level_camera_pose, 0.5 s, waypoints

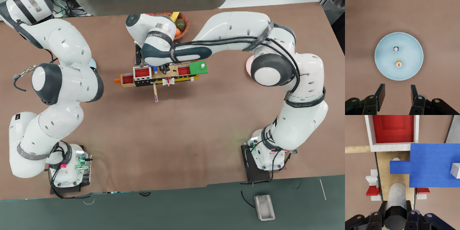R -30 889 589, 33 94 6, -11 -3 99, 31. L -587 854 728, -3 100 2, -100 -3 -5, 42. Camera 1121, 0 94 34, 100 1 0
R492722397533594506489497599031 L353713432497600502400497495042

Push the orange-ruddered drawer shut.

R503707412531595504486500599000 L354713430500600500400500495042
